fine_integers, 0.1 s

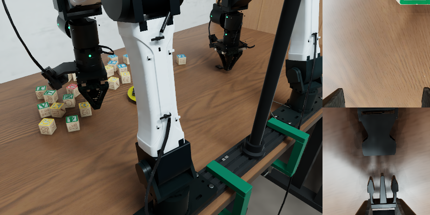R 304 -323 25, -4 0 -100, -25 -97 1, 18. L 316 217 100, -1 0 -100, 92 -39 -1, 54. Camera -212 458 456, 62 -54 -56, -65 -76 0
30449,-32313,2538,31142,-3902,-639,1756,31570,21688,9953,-26094,-17383,48,5450

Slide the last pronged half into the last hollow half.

30097,-32036,1565,31206,-4210,-849,0,31557,21686,9942,-26098,-17394,78,5428
